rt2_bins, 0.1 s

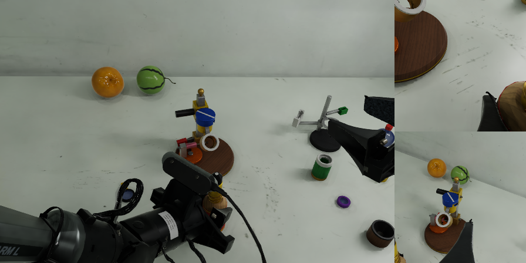R 342 -183 257, 82 54 -21, 56 -82 9, 66. L 340 -10 66, 63 -57 -53, -65 -76 4, 40. Camera 18 28 527, 74 -2 -67, -1 -100 1

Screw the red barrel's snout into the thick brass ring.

0 122 135 135 130 125 129 86 130 132 129 125 134 136 255
